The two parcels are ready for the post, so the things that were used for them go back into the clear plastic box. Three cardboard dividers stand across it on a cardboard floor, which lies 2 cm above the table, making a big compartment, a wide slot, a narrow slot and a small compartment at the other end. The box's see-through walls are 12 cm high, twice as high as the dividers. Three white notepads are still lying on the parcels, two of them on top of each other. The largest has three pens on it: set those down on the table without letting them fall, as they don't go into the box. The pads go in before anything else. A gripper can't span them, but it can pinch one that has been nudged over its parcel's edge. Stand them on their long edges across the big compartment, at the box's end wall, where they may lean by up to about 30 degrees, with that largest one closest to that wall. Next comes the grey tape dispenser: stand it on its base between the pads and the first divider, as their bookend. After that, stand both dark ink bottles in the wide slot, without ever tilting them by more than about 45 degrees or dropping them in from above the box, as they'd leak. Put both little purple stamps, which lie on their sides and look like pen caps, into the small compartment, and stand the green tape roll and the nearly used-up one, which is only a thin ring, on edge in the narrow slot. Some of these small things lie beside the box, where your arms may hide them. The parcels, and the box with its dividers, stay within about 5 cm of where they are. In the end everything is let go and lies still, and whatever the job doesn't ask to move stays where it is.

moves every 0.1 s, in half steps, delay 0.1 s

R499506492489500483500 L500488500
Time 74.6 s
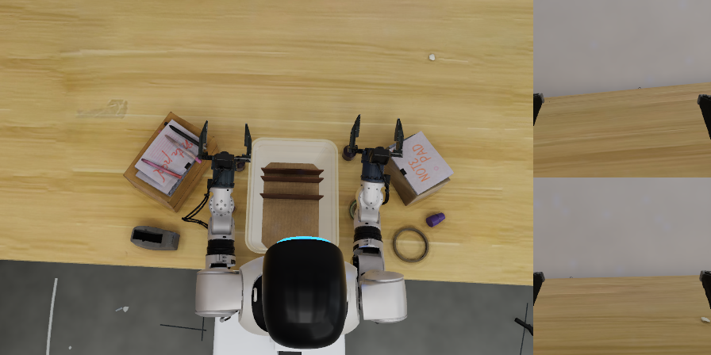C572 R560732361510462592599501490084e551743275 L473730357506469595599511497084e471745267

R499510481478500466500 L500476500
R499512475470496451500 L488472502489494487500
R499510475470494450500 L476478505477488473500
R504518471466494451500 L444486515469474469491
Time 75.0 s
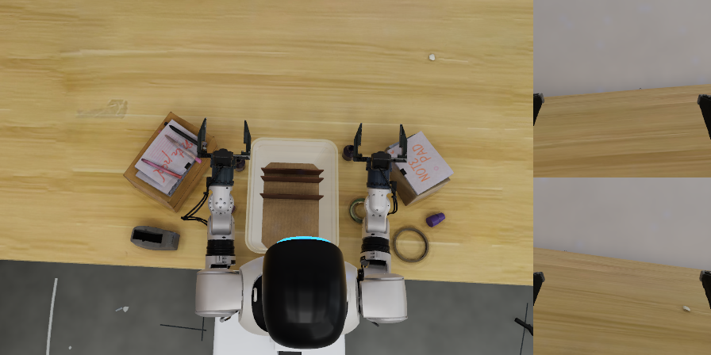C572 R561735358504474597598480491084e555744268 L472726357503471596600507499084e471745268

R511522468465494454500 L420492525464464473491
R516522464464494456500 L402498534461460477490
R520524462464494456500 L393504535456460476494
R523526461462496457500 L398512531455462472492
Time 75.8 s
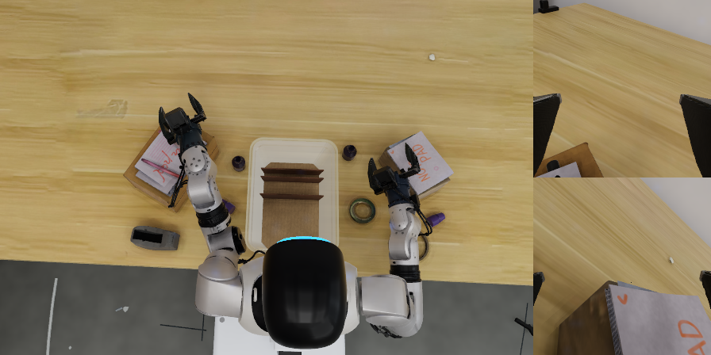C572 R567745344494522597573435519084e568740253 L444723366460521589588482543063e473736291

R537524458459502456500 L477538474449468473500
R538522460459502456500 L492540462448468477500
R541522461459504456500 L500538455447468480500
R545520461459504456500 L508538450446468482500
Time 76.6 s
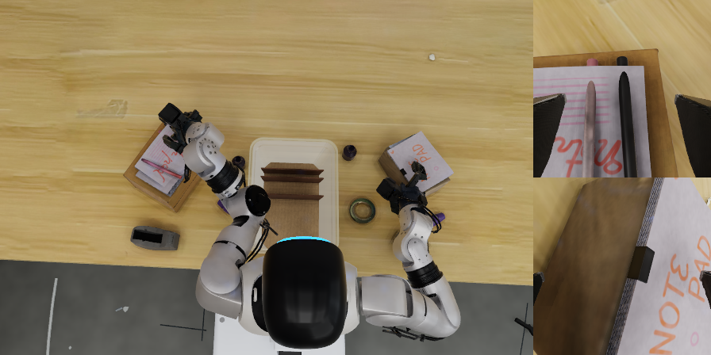C572 R577753332513562577539425554084e581729254 L443734354448574542560496580059e486716306

R512494498 L504508494488496496500
R513494499 L499494503
R513492499 L500486506
R511494500 L501486508
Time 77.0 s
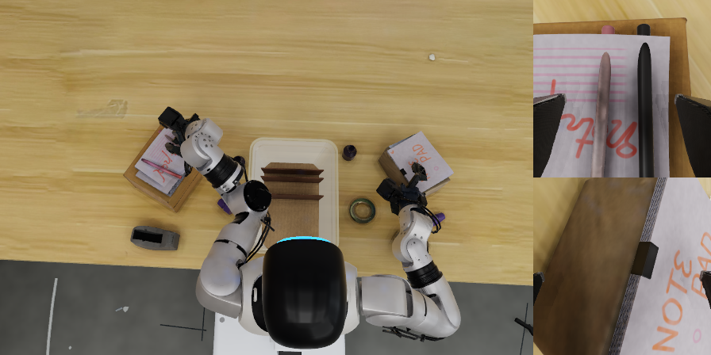C572 R578753332514562577539425554084e581729254 L444738352451581532556501583059e486713307

R506496500 L501484508
L500486506
L500490504
L501494502
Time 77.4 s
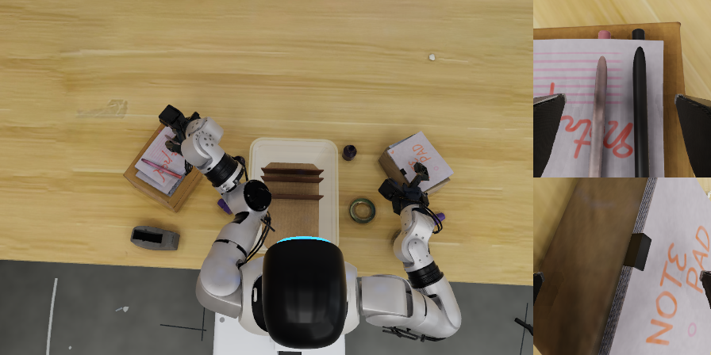C572 R579752332515562577539425553084e582729254 L444737352450580533557501582059e486713307

hold
hold
hold
hold
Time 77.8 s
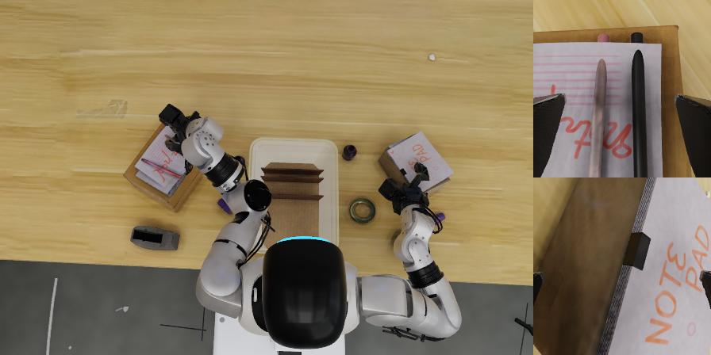C572 R579752332515562577538425553084e582729254 L444736353450580534557501582059e486713307

L496518501500504500500
L491534504500506500500
L493542503
L498534505
L502520506
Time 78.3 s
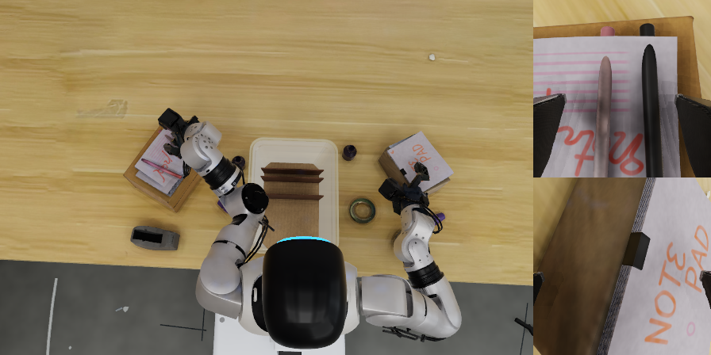C572 R579752332515562577538425553084e582729254 L442741352449580533558503581059e485716306

L504510505
L505506502501502497460
L504506500501502497460
L503506501501500497461
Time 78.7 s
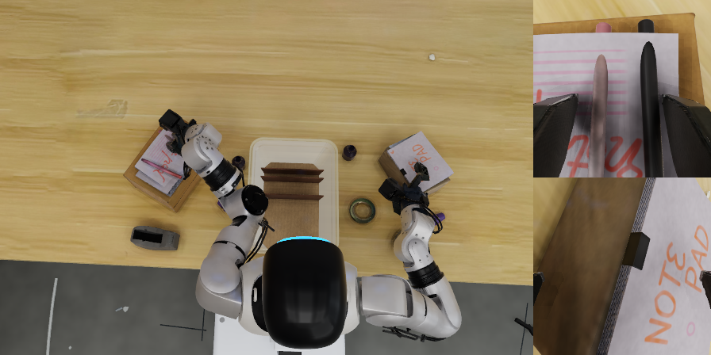C572 R579752332515562577538425553084e582729254 L442743353450579534558502581035e485717306

L502506499499500498481
L502504499499500498491
L502504499499500498491
L502504499499500498491
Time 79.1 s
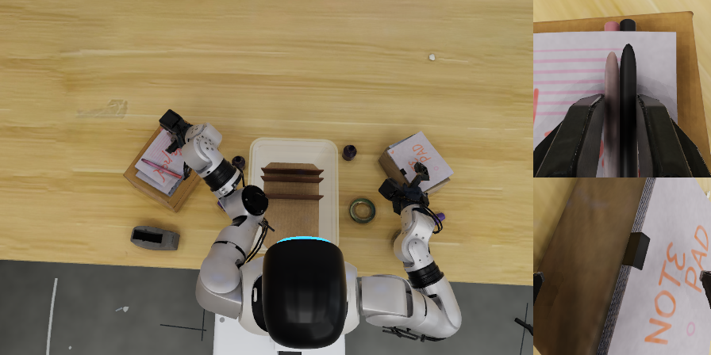C572 R579752332515562577538425553084e582729254 L442743353450579535558501581016e484717306

L478468500504492499490
L455432500509486496490
L410428490514486509490
L379450476515488522490
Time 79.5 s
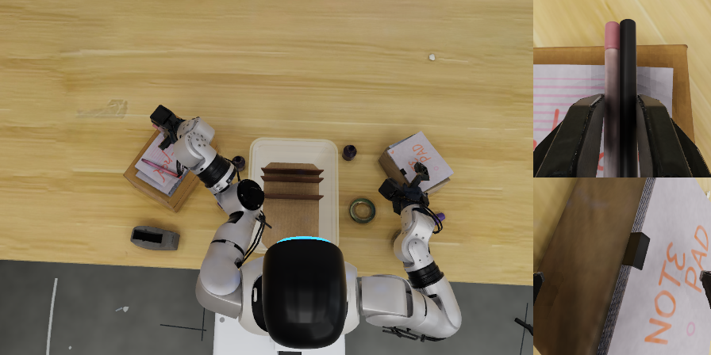C572 R579752332515562577538425553084e582729254 L437736353449578536554497584016e481714307

L366472464514500531490
L370476464518510530490
L378494455515522522490
L385504452515530516490
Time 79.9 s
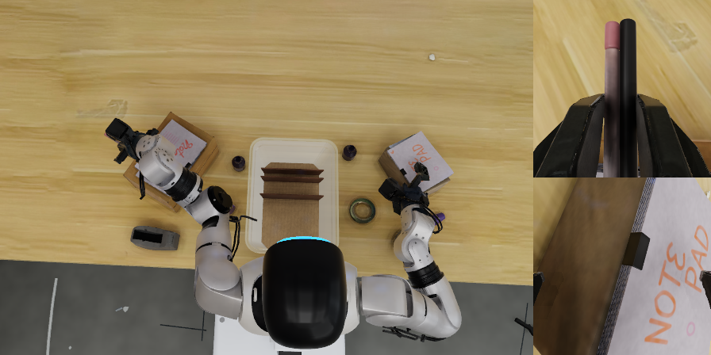C572 R579752332515562577538425553084e582729254 L411733345436566539552499585016e463720302

L395526446511540502490
L406542444512548491490
L433576453507550474490
L455600462504548462490
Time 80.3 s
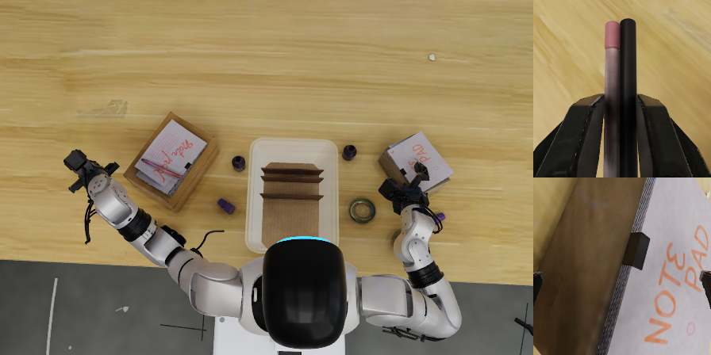C572 R579752332515562577538425553084e582729254 L391740332446564554570498571016e442724284

L485616484495530465490
L500624494483512479490
L508604503476498499490
L496582495471490513490
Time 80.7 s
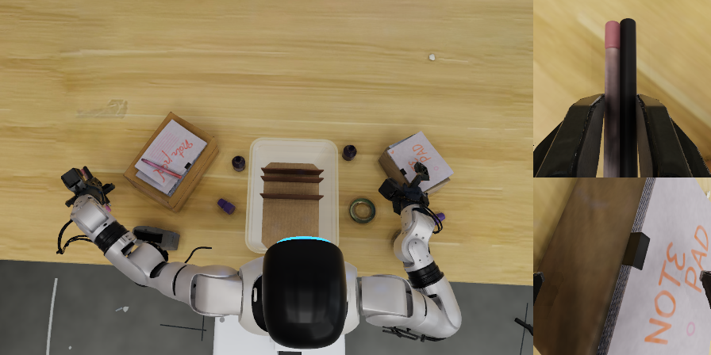C572 R579752332515562577538425553084e582729254 L390761331470576558580487558016e436720277

L487552490479488517490
L481532490488490513490
L479512491495494508490
L486504491498496505490
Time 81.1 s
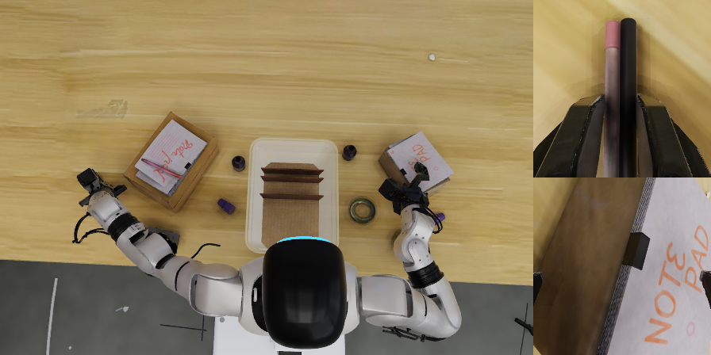C572 R579752332515562577538425553084e582729254 L391771331464580549579498562016e439722281

L490504487498496501514
L490504487498496501513
L493504488498496501510
L492504486
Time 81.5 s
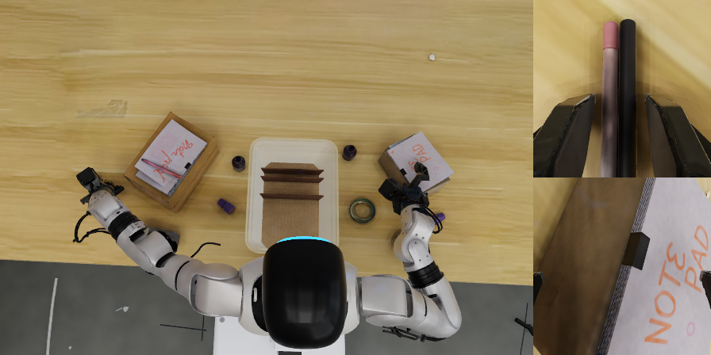C572 R579752332515562577538425553084e582729254 L390772332463579549579499562027e439721282

L493502488
L493502488
L496480491501512502500
L497456493504526505500
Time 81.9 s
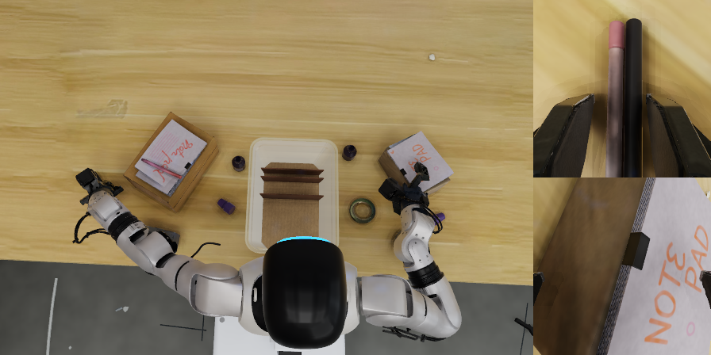C572 R579752332515562577538425553084e582729254 L390772330462579548578499562028e439721281

L499436503499548515500
L502422521499562524500
L503428520486566531500
L507438519477564535500
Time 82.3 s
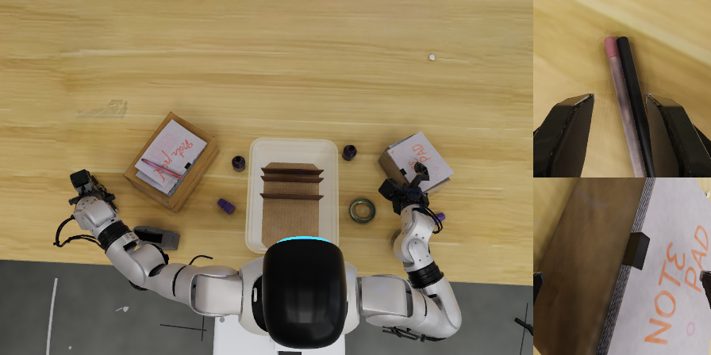C572 R579752332515562577538425553084e582729254 L389763328469579553591509540028e435719275

L511442517470560538500
L514448514465558537500
L520448518465558537500
L524450517464558535500
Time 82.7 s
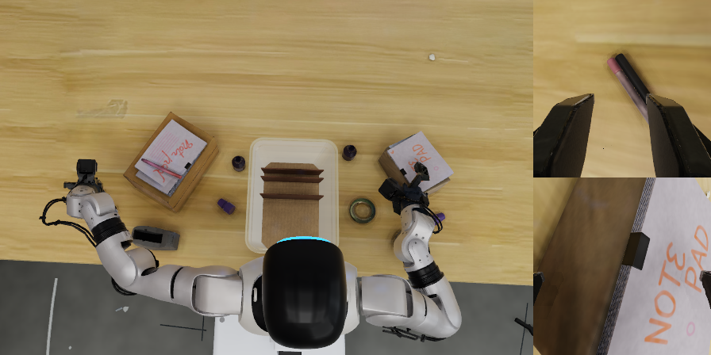C572 R579752332515562577538425553084e582729254 L390754329471583548595532503028e432713274

L532454517465562533500
L539454517466564528500
L550458519466566524500
L557458519467566521500
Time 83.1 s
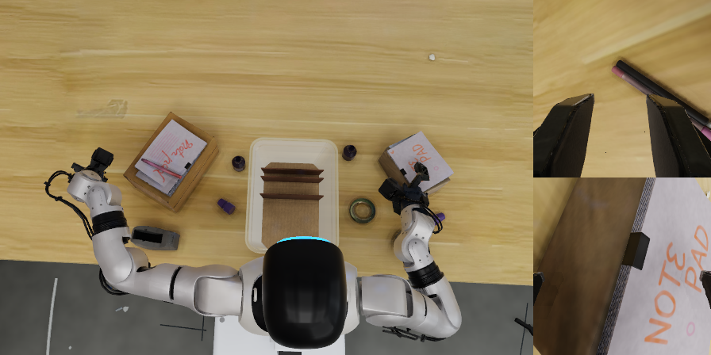C572 R579752332515562577538425553084e582729254 L395747331471587540581545462028e431706274

L564460516469568519500
L568462514468568517500
L574464514467568515500
L578464513468568517500
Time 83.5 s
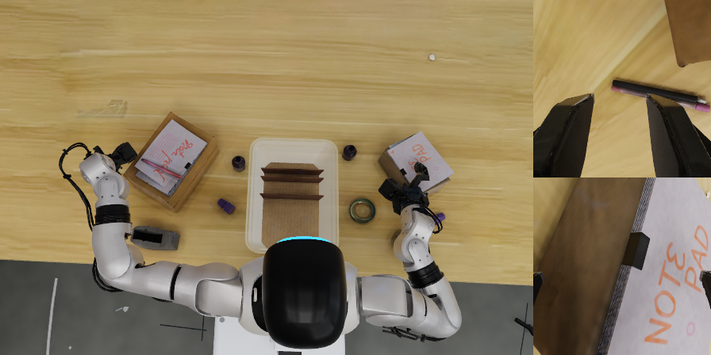C572 R579752332515562577538425553084e582729254 L407741334477592532553540426028e431701276

L579468506469568519500
L581470503469568520500
L580474501471566524500
L578476502472566528500
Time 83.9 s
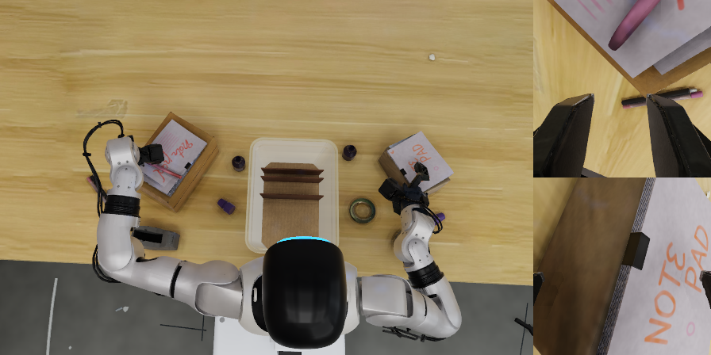C572 R579752332515562577538425553084e582729254 L421737335478595523515526405028e432699279

L566484500474564532500e509476524
L558486499475564535500e511464522
L538504494476558533500
L524520491477552528500
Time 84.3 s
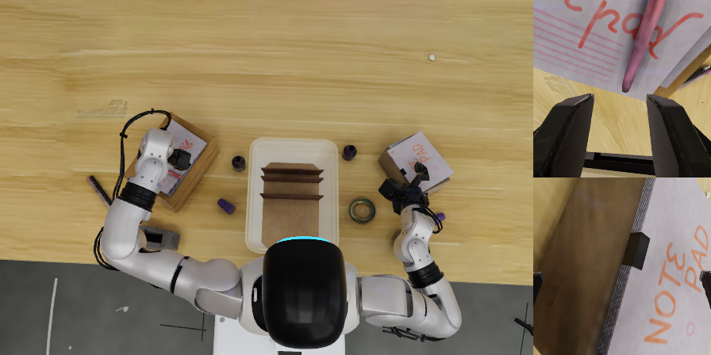C572 R579752332515562577538425553084e582729254 L433734336468593519474511404028e433695283

L511514496487532516500
L506498504497516508500
L503490507503506501500
L503488507
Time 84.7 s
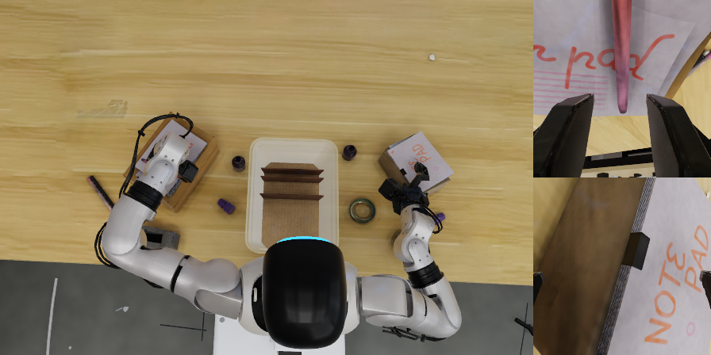C572 R579752332515562577538425553084e582729254 L435738334462591516457498410028e434695284

L503488507
L503488507
L501488508
L500490506
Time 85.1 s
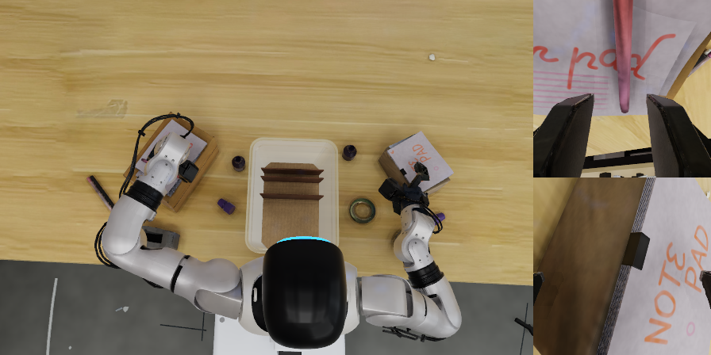C572 R579752332515562577538425553084e582729254 L435737334463591517456499410028e434695284

L501494504
hold
hold
hold
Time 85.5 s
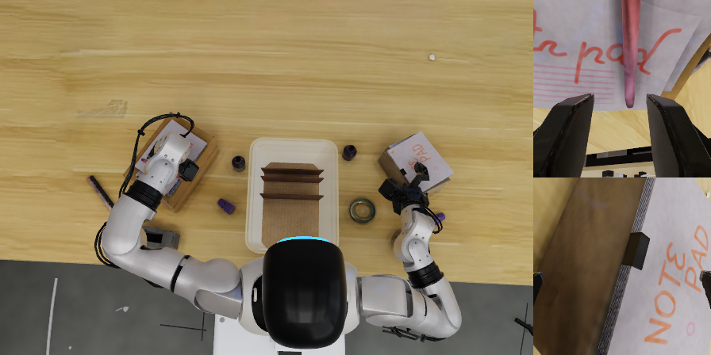C572 R579752332515562577538425553084e582729254 L435736335463591518455500410028e434695284

hold
L498516494
L496532489500502500500
L496540489
L497540493
L499526496
